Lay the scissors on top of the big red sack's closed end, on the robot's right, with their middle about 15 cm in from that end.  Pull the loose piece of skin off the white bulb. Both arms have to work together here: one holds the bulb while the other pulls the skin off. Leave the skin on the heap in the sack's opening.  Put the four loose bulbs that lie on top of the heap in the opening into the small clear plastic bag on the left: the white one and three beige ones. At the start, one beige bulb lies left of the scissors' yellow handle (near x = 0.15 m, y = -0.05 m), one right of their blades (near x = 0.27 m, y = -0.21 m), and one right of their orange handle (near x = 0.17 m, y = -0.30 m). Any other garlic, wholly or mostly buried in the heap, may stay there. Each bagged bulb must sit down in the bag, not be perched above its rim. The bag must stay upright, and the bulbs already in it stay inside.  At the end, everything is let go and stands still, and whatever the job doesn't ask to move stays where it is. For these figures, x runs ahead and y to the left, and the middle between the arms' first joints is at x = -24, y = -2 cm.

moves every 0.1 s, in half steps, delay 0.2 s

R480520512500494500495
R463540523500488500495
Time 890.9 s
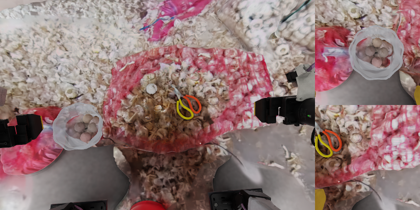C570 R581607286496588548600500508094 L411605273496587550600500506095

R458544525498488500500
R456544530502488500493
R455542538504490501493
R448554542502488500500
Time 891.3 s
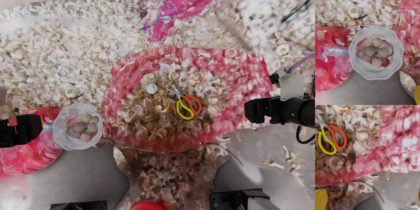C570 R576613289492589545599501515089 L411605273496587550600500506095

R463538533502492500500
R463540535504492499493
R461542537504492499493
R448556540502488498500
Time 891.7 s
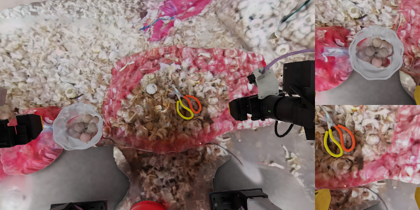C570 R568621293489589544597501523082 L411605273496587550600500506095

R461542533500492500500
R461542535502492500493
R459542537504490501493
R446556539502486500500
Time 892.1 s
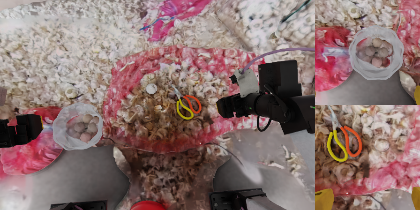C570 R561629298486589543595500530076 L411605273496587550600500506095

R460546531500490500500
R459544533502490500492
R455544534504488501492
R444554539502484500500
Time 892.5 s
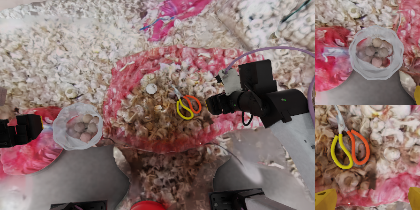C570 R554636303484590542593500536069 L411605273496587550600500506095

R458546529500488500500
R458548529500488500493
R456546530502486500493
R445556537502482500500
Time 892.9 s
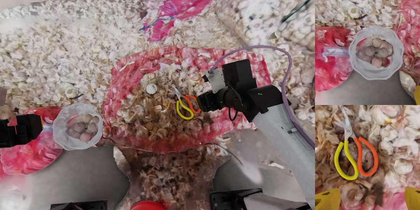C570 R547644307481590540591500542062 L411605273496587550600500506095

R456548526500484500500
R456544526500484500493
R456536526502484502493
R452538528502484502500
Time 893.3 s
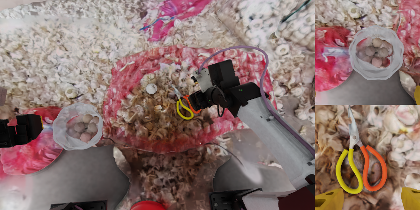C570 R541652312480590539588500547056 L411605273496587550600500506095

R454532526502486502500
R460518525503488504500
R465508524503488504500
R469506522503490504500
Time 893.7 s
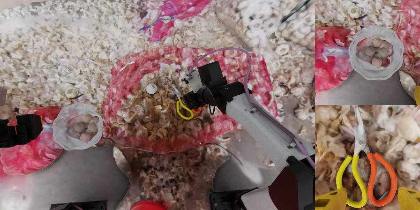C570 R535660315479591536585499553051 L411605273496587550600500506095

R471508518501490504500
R474508513501492504500
R474508511501492504500
R474506511502492502500
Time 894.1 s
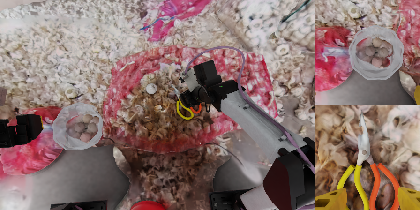C570 R532662317477590536583499555051 L411605273496587550600500506095

R474508511500492502500
R479504509500492502500
R485500506499494504500
R489498505501496504500
